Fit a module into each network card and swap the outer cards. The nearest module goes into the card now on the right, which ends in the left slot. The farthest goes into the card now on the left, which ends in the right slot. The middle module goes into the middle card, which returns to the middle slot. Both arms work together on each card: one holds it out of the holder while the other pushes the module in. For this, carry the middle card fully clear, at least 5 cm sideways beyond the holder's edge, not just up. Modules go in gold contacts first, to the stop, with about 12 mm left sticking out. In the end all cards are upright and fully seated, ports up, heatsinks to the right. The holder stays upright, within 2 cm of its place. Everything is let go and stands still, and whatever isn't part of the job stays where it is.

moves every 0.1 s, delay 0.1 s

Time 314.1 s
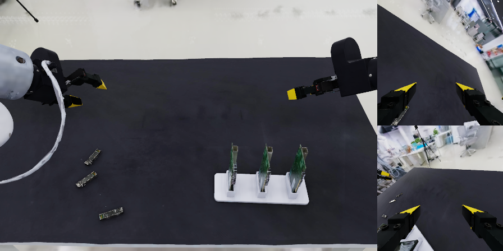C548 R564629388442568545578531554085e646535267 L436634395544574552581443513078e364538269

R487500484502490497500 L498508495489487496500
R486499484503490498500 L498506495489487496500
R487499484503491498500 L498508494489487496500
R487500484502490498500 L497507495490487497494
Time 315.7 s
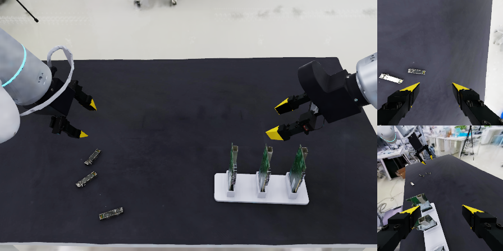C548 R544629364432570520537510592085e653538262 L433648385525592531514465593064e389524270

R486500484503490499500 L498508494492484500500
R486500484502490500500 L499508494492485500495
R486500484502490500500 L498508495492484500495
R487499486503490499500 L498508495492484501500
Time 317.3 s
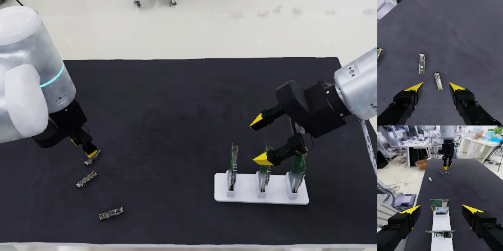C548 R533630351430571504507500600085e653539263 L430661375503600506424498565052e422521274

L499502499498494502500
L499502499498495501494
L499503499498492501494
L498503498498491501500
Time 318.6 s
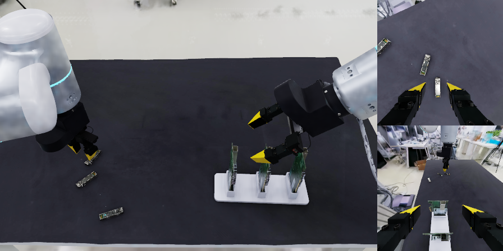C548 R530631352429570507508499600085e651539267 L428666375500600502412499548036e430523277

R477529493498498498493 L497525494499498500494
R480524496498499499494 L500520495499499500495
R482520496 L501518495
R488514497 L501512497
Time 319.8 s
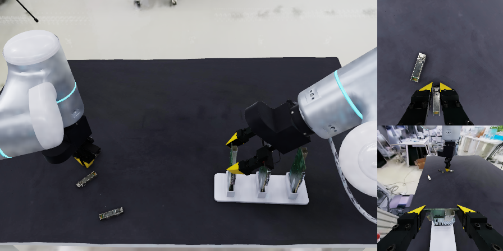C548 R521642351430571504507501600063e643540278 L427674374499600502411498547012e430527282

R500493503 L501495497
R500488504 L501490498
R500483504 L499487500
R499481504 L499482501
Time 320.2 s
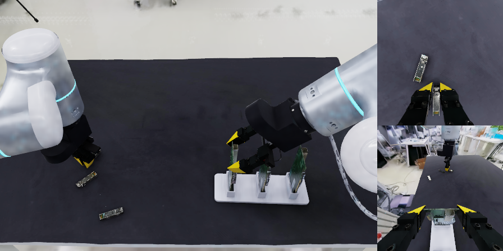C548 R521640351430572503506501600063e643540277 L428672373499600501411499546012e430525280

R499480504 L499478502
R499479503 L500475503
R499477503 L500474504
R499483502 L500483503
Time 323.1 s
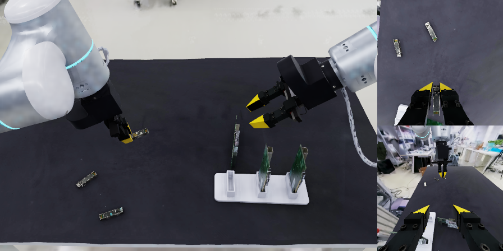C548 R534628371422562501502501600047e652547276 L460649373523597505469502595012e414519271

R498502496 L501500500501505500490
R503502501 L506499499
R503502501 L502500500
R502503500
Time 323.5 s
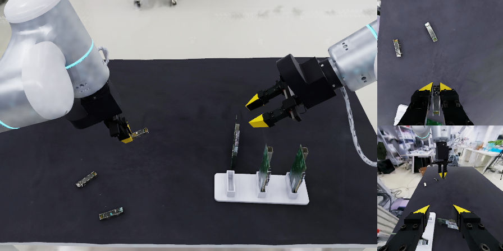C548 R533628370422562499500501600047e651547276 L460649373523597505473501596013e414519271

R502503500
R501502500
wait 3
R500503501497503498500 L502502496
R500505502495505496500 L504504493500501501490
R498507503492508493500 L508507488499501503490
R496508503490511491500 L511508485499501504490
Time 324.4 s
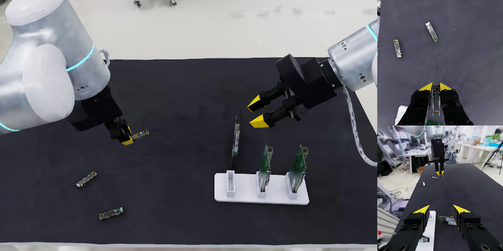C548 R534630371426567501512511599047e649545277 L462651371521598504473501596013e415519271

R495509503490511491500 L512509483500502504490
R495510502489511491500 L512510482500502504490
R496510503489511490500 L511510481499501504490
R495510504490511490500 L511510482499501504490
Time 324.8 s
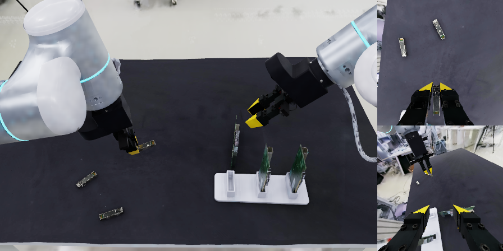C548 R534634373434575502530524592047e643541278 L466654365517598504475501597013e419518270

R495509504491512490500 L511509482500502504490
R496510504490512490500 L511510482499502504490
R496510504491512491500 L511510482499502503490
R496508506492513491500 L510510483499502504490
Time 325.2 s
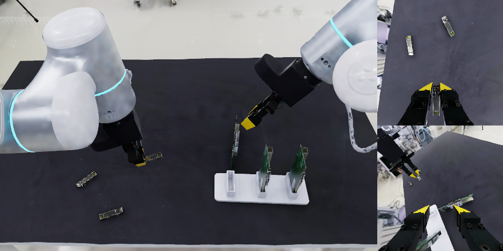C548 R533638374444583501551533580047e635537281 L469657359513599503477500597013e424518269

R496508506492513490500 L511510481499501504490
R495508506493513490500 L512509482500502504490
R495508506493514490500 L511510482500502504490
R496509505493514490500 L510510482499501504490
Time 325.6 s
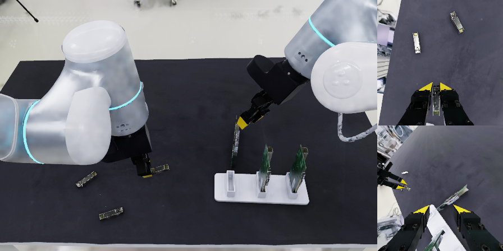C548 R532642376456590501571534561047e626534283 L473661353508600502478500598013e429517267

R496508507495514490500 L510510482499502504490
R496508507495515490500 L510510482500502504490
R496509505495515490500 L511510482500502504490
R496509506496515490500 L511510481499502504490
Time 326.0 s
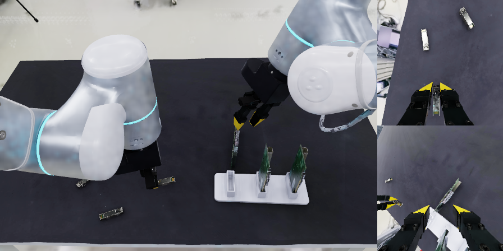C548 R532646378468595501587529539047e614530285 L477665347503600501480499598013e434517266

R496509506496515490500 L508506489
R496508506497515490500 L504502495
R496508507498515490500
R496508507498515490500
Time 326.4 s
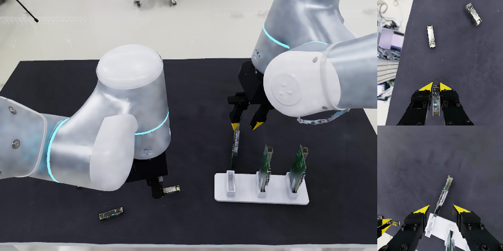C548 R531650380481598501597519515047e602529286 L479666344501600501481500598013e437517265

R496508506498514491500
R496506506499512492500
R497505505499509493500
R498502503500504496500
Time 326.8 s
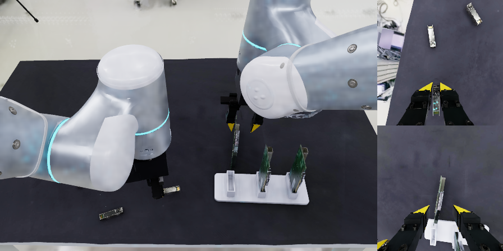C548 R531653382492600500600509496047e592528287 L479666344501600501481500598013e437517265

R498501504500505497500
R499502504499508496500
R498503504499508495500
R497503504500508495500
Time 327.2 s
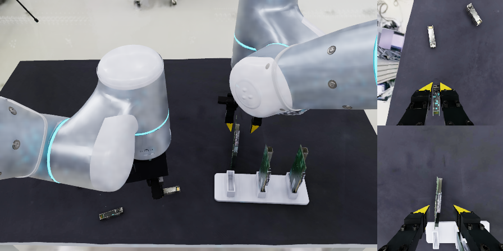C548 R531654383496600499599504485047e586529287 L479666344501600501481500598013e438517265

R497501503500504497500
R498500502
R499499502
R499499501
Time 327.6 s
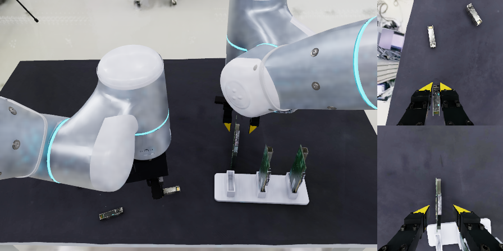C548 R530655384499600499598501482047e583529288 L479666344501600501481500598013e438517265

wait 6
R499504499 L500506500
R499508499 L500512500
R499517497500500499489 L499516498
R500524496500500499489 L499518497
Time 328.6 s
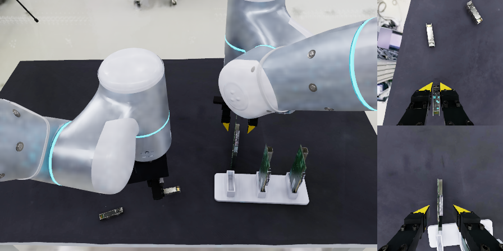C548 R529656384499600501598502482042e581530288 L479669344501600502481499598013e438518267

R502528496499500499490 L500514498
R504529497498501499495 L500511498
R504527498499501499494 L501507499
R503526498 L501506499
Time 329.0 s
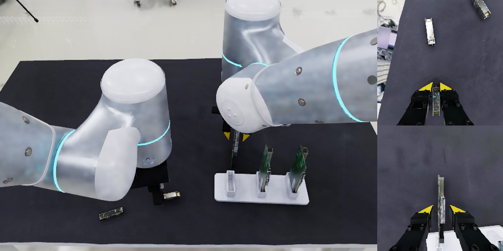C548 R529665384499600501598501482031e579533291 L479673344501600501481499598013e439520270

R503519497 L501505500
R503513497 L501505500
R502506499499500500471 L500503500500500500517
R502504499499500500471 L501502500500500500517
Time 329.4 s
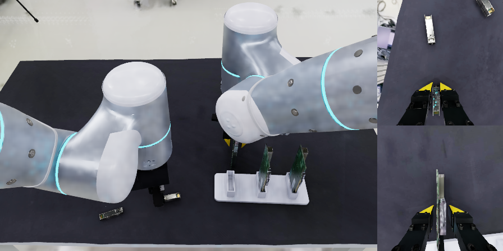C548 R529670383500600500598500482015e577535293 L479674344500600501481499598015e440521271

R501502500500500500485 L501501500500500499513
R501502500500500500487
R501502499500500500487
R501502499500500500487
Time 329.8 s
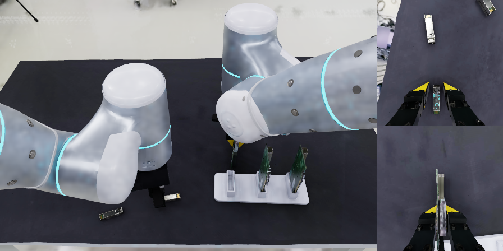C548 R529670383500600500598500482013e577535293 L479674344501600501481499598028e440521271

R501502499
R501497499 L500496500
R501493499 L500491500
R500486501 L500484500500500500507
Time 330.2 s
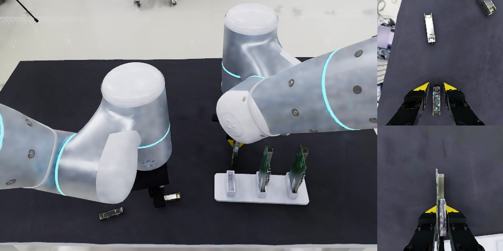C548 R530670383500600499598500482013e578534292 L479674343501600500481500598028e439520270

R498480503 L500479502500500500507
R497475506 L500474504501500500515
R496473507 L501471505502500500512
R496481505 L501480504502500500506
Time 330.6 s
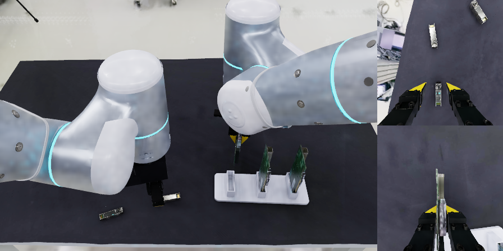C548 R531663383501600499598499482013e579533291 L479666343501600499481501598045e437518266

R496489504 L501489504
R497495501 L500497501
R498497501 L499498501
R497497501
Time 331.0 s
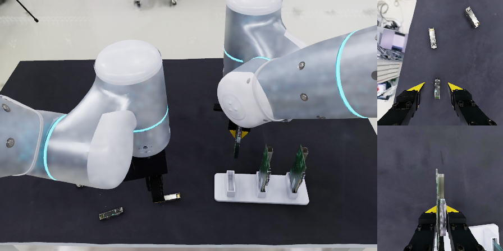C548 R530661384500600499598500482013e580532290 L479663344501600501481500598046e437516263

R497497501
R498497501
R499498500
hold
hold
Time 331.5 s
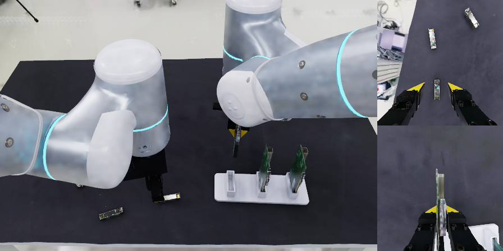C548 R529661384500600500598500482013e580531290 L479663344501600501481499598046e436516263

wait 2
R498499501501498501490 L500498504501504498500
R496497502502497501490 L500495508502508496500
R493494502504494501490 L500492513502512493500
R490492503505492501490 L500490516503515491500
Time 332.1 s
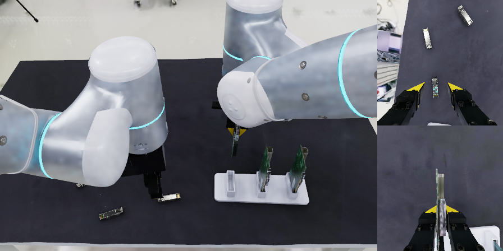C548 R528659386498600503599502487013e580531289 L479661346505600503494498600046e431516265

R489491502505492501490 L499488519503515489506
R489491503506491502490 L499488518503515489506
R490492502506491502490 L499488519503515489506
R491493501505492502490 L499488519503515489500
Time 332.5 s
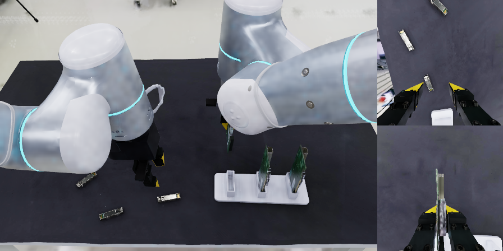C548 R523655388494599512600506500013e581529288 L479657353520598504519492598052e417518269

R491492502505492501490 L499488519504515489500
R490492503506492501490 L498488519504515489500
R489491503506491501490 L498487519504514490505
R492493502506491501490 L498487520505514490505
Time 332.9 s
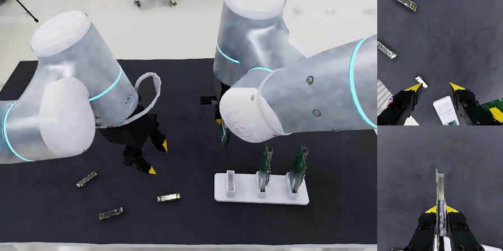C548 R519652389491598519599507513013e581528286 L479652359533594503541482589056e403522274

R492492503506492501490 L499487521506514489505
R492493502506493500490 L499488520506514489500
R491493504506492500490 L498488519507514489500
R492493503506492500490 L498487520507513490500
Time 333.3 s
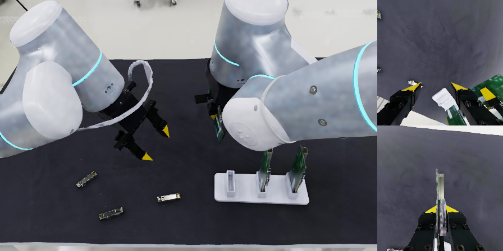C548 R514648391486595527596507526013e581527285 L479647366547588503558467574060e393528277

R492494503506493500490 L498488519508513490500
R492494503506492500490 L498487520509513489500
R492493504506492500490 L498488519508512489507
R493494504506493499490 L497488520509512490507
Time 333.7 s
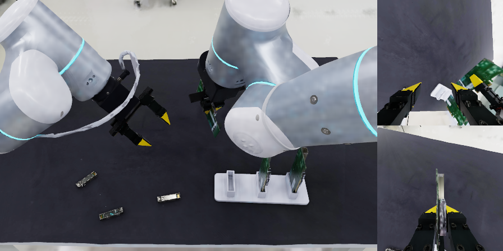C548 R510644393482592534593505538013e580527284 L479642373559581502566450555063e384534280

R492494504507492499490 L498488520510512490506
R491494503507492499490 L498488520510512490500
R493495503507493499490 L498488520511511490500
R493495504507493499490 L498488521512511490500
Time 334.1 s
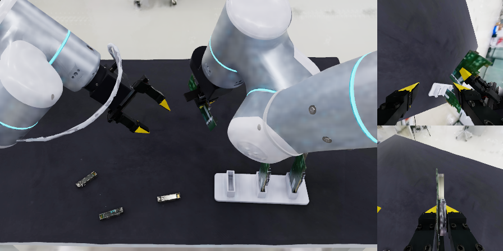C548 R505640395477588542588500548013e578526283 L479637380570572502568434532069e378540283

R493496503507493498490 L498488519512511490505
R492495504507493498490 L497488520512510490505
R492495504507492498490 L498489519512509490505
R492495504507492498490 L499490520512509490500
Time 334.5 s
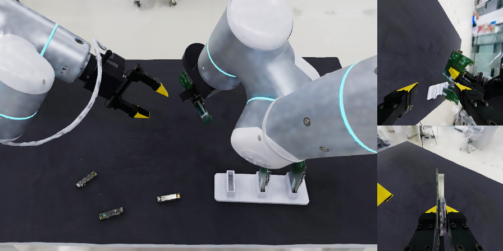C548 R501637397473583548581493558013e574526282 L478632387579562502561421507074e373547286

R498499503503496499490 L499490519513509490500
R501502501 L498489520513509489500
R502502501 L498489519513508489505
L498490520514507490500
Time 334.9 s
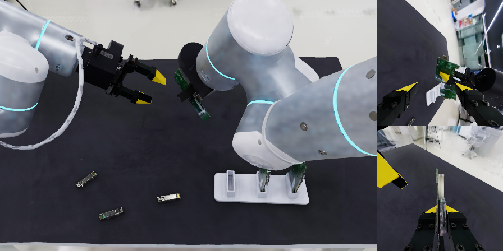C548 R500636397472582549579491560013e572526282 L478627394587550501549415481078e369554289

L499491517513507491505
L499492515510506492500
L498494514508505493500
L499497509504502496500
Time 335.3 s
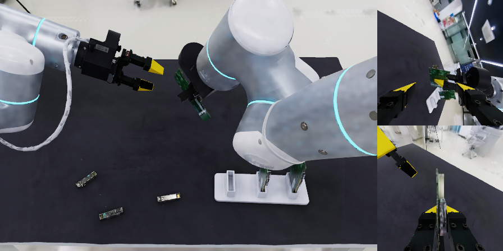C548 R500637397472582549579491560013e572526282 L478623399592540499537415462082e367560292

L499498508503501497500
L500497506505503496500
L500497507505503496500
L499498507503502497500
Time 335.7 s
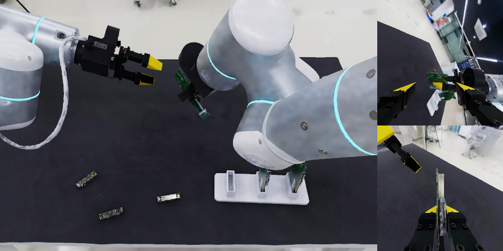C548 R501637397472582549579491560013e572526282 L478622402593536498532416456082e367564294

L499498506503502497500
L499497506504502497500
L499498506504502497500
L500499504502501498500
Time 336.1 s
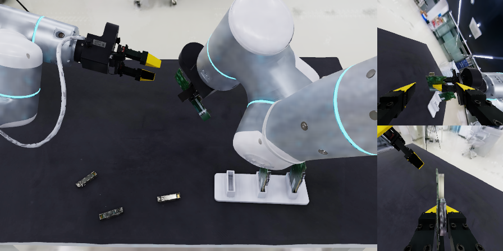C548 R501637397472582549579491560013e572526282 L478621403594533497527418450082e367566295

L500500502
hold
hold
L513506500
L523510499
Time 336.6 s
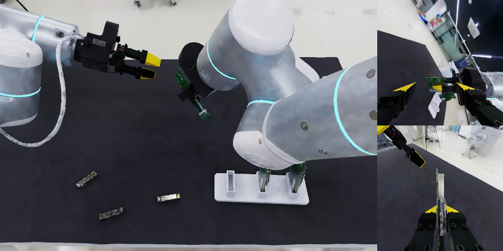C548 R501637397472582549579491560013e572526282 L478621405594533498527418450082e367568296

L523509496
L523507494500501499500
L520505498
L520505496
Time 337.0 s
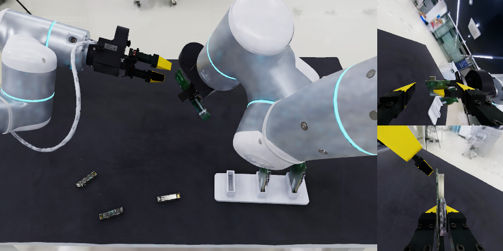C548 R501637397472582549579491560013e572526282 L486624404595533498527418450082e369570298

L516503496
L513503497500500499494
L511503499500500499494
L511503498
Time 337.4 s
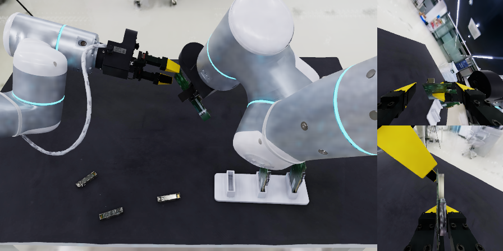C548 R501637397472582549579491560013e572526282 L490626404595532498527417450077e371571300

L509502498
L508501499
L508500500
L508501499
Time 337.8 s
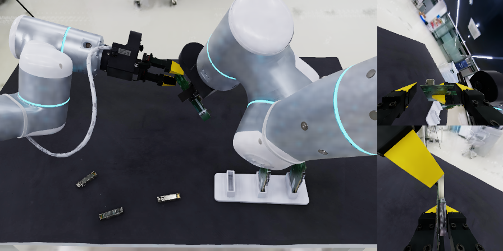C548 R501637397472582549579491560013e572526282 L492627403595532498527417450077e371572301

L508501499
L505500500500500500470
L503499499500500500470
L502499500500500500482
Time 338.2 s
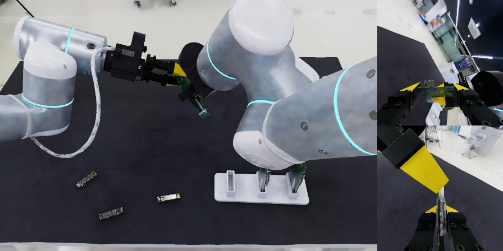C548 R501637397472582549579491560013e572526282 L494627403595532498526417450063e372572301

L502499500500500500485
L502499500500500500485
L502499500500500500485
L501500499
L501500499
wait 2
R499500499500500500506
hold
R499500499500500500514
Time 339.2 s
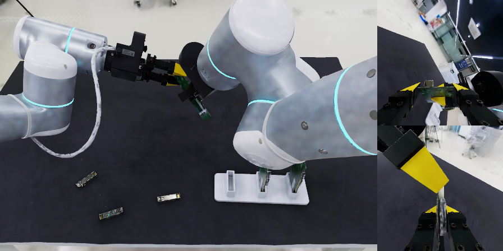C548 R501637398472582549579491560013e573526282 L494627403595532498527417451063e372572301

R499499499500500500512
R500497498500500500518
R501496497500500500511
R504491494500500500508
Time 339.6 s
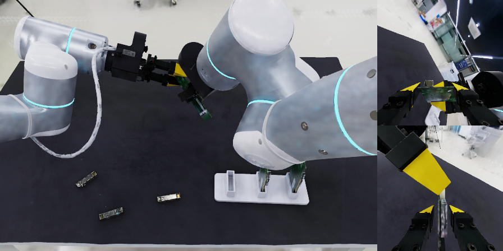C548 R500636397472582549579491560034e573526281 L494627403595532498527417450063e372572301

R506486492
R507479489
R508474487
R504479482500497498500 L497500501504501500490
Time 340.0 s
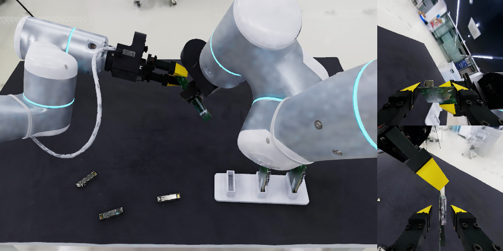C548 R503630392473583549579490561037e578522277 L494627403595532498526418449063e372572301

R501486478499493495500 L494499501508502501490
R493500475497490493500 L488499501513504501490
R487509476496488493500 L484499501516505501490
R485515477496487493500 L483500500516505501490
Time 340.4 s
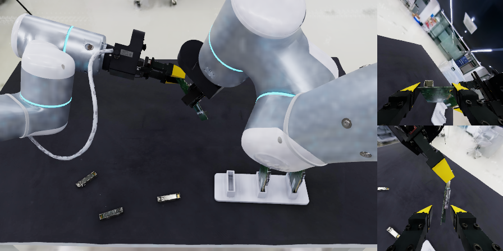C548 R501630384476587543569485571037e583520275 L492626403594533497523428435063e370572300

R486517479496488493500 L484500497517505501490
R487518480496488493500 L486499494517505501490
R486518480496488492500 L486499492517505501490
R486519479495488492505 L486499491517505502490
